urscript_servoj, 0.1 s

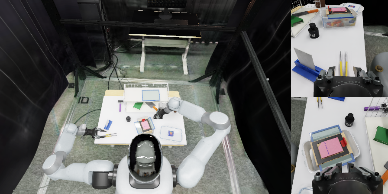R joints 38 49 -90 86 53 -19 -42, 514 -76 139, 6 47 -88, 100 -2 5, 15. L joints 39 -26 10 -64 -35 -21 74, 397 341 39, 12 -80 -59, -99 -15 0, 47. Camera -140 5 1406, 57 0 -82, 1 -100 1
servoj([0.6653, 0.8623, -1.5677, 1.5064, 0.9282, -0.3267, -0.7387]) # right
rq_move(218) # right
servoj([0.6828, -0.4582, 0.1685, -1.1144, -0.6115, -0.3718, 1.2863]) # left
rq_move(137) # left

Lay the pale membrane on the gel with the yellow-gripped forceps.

servoj([0.6525, 0.7152, -1.5563, 1.6248, 0.9830, -0.3596, -0.6212]) # right
servoj([0.6783, -0.4650, 0.1698, -1.0946, -0.6095, -0.3809, 1.2910]) # left
rq_move(141) # left
